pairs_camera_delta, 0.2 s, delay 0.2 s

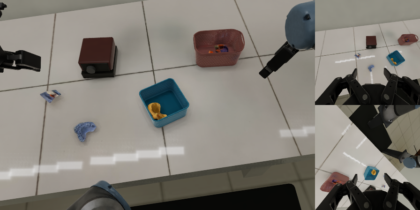R 292 -94 689, -36 54 76, -62 47 -63, 87. L -322 -88 617, 8 5 100, 100 0 -8, 88. Camera 866, -6 -51 -86

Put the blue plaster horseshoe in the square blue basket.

R: position x=+0 y=+0 z=+0 rotation rx=-0.1 ry=+0.0 rz=+0.0 grip=+1 | L: position x=-5 y=+51 z=+150 rotation rx=-7.5 ry=+0.3 rz=+10.2
